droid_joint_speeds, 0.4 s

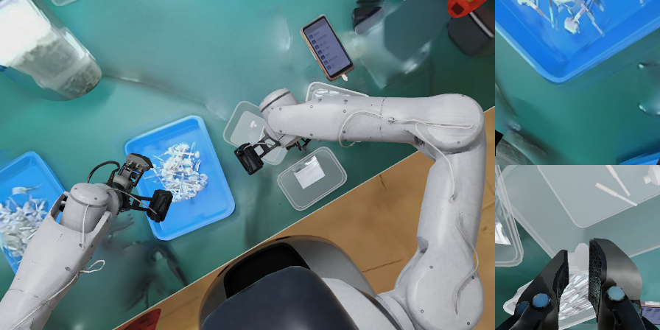R joints 0 -47 -20 -94 -30 -36 60, 393 -204 98, 0 0 -100, 99 11 0, 14. L joints -6 -49 30 -88 96 -35 9, 454 157 123, 16 -33 -93, -58 73 -36, 120. Camera 260 -40 1360, 8 -5 -100, -48 -88 0

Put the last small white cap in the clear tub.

[-0.01, -0.11, 0.02, 0.09, 0.04, 0.01, 0.02, 1.00, 0.00, 0.00, 0.00, 0.00, 0.00, 0.00, 0.00, 0.00]
